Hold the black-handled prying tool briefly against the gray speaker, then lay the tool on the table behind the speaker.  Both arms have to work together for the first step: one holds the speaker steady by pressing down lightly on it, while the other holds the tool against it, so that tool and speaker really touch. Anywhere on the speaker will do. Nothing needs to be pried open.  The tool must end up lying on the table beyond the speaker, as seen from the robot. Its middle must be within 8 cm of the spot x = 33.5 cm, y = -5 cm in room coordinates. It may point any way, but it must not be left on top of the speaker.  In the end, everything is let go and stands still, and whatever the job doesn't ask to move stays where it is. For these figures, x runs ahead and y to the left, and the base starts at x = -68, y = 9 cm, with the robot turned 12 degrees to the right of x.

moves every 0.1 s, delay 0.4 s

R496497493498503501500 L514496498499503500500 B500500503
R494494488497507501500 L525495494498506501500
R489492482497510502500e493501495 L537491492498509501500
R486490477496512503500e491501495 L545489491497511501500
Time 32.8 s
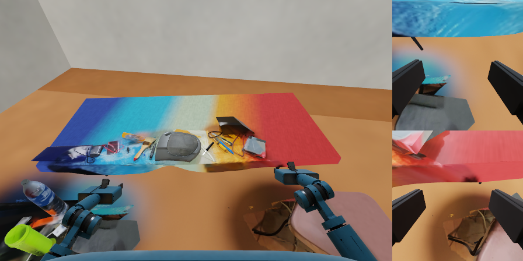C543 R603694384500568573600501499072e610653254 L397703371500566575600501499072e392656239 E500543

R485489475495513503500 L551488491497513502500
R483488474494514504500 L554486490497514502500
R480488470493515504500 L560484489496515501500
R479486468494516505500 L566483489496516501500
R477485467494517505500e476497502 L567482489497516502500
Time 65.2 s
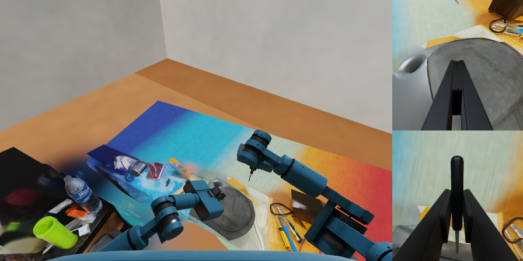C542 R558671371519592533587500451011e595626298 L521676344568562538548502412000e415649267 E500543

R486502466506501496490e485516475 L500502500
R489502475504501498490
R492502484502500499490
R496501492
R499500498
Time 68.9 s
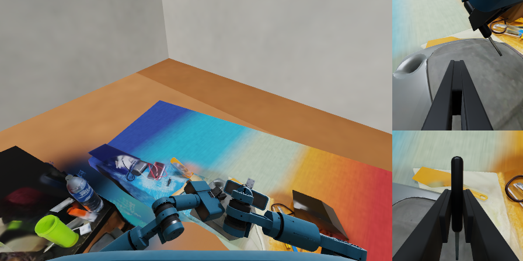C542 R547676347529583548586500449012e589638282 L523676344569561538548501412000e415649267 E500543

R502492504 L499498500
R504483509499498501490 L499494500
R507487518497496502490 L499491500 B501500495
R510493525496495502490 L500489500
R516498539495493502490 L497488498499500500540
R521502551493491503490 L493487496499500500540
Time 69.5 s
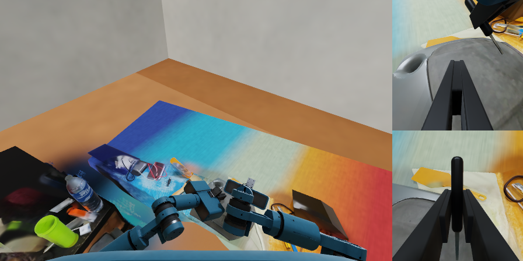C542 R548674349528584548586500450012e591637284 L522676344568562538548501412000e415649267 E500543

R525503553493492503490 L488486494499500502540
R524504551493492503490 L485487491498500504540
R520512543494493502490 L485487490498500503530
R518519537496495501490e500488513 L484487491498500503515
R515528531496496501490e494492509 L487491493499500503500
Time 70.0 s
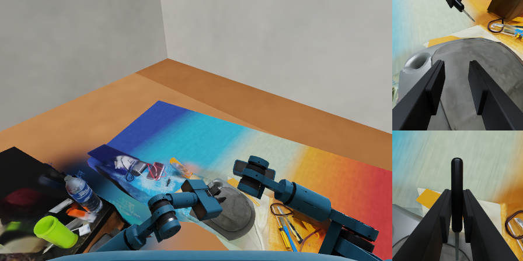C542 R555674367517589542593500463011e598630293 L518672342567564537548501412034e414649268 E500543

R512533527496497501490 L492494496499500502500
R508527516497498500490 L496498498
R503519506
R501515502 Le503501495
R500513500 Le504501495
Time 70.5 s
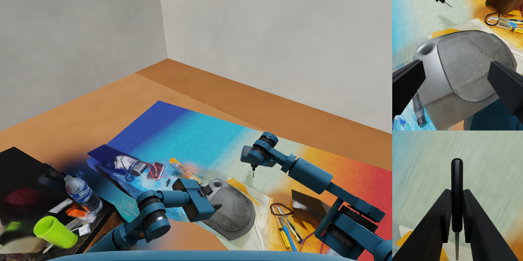C542 R565685388509594534597500474011e602622302 L510666338563570535548501412071e412649269 E500543

R499509499
R500506499
R500503500
hold
hold
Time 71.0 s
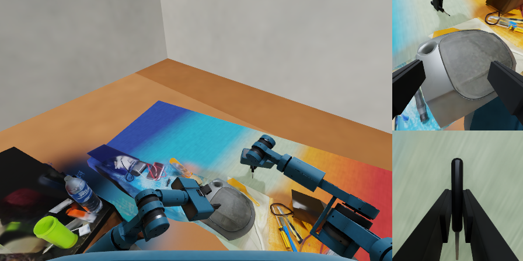C542 R566694392508594532597500475011e599621303 L510666338562570535548501412071e412649269 E500543

hold
hold
R500500500500500500514
R500500500500500500512
R500500500500500500506
hold
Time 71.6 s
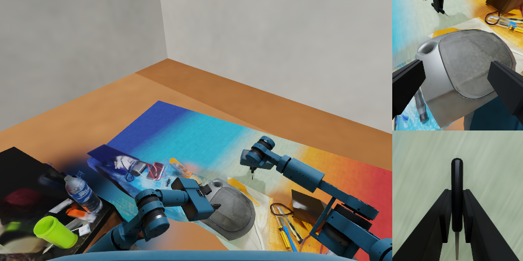C542 R566695392508594532597500475012e598622303 L510666338562570535548501412071e413649269 E500543

hold
hold
R500493500500500500516
R500485500500500500516
R500479499501500500513
R500474499502500500507
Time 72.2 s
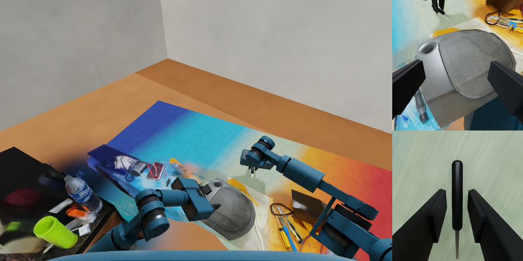C542 R566695392508594532597500475024e599622303 L510666338562570535548501412071e413649269 E500543

R499469495503500500500
R498466491505500499500
R499478493504500499500
R499491496
R499497499
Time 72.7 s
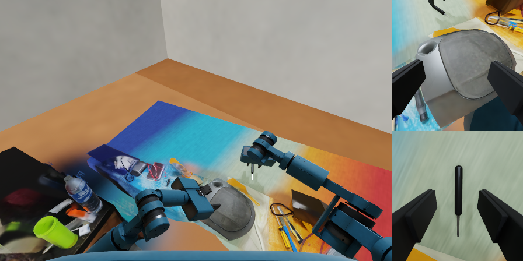C542 R565685390508594533597500476046e601621303 L510666338562570535548501412071e413649269 E500543

hold
hold
hold
hold
hold
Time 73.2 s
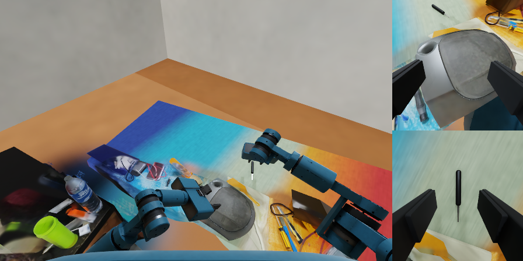C542 R565677388509592537597500476046e604621302 L510666338562570535548501412071e413649269 E500543

hold
hold
hold
hold
hold
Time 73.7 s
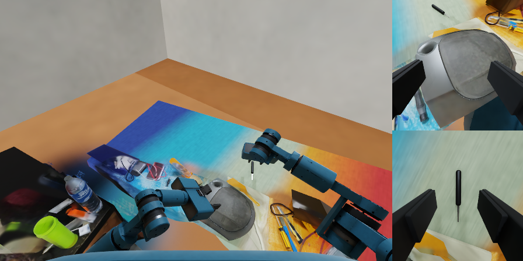C542 R565677388509592537597500476046e604621302 L510666338562570535548501412071e413649269 E500543

hold
hold
hold
hold
hold
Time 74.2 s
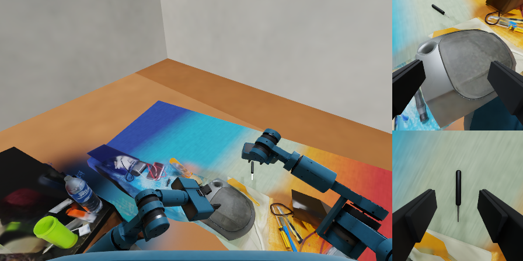C542 R565677388509592537597500476046e604621302 L510666338562570535548501412071e413649269 E500543

done
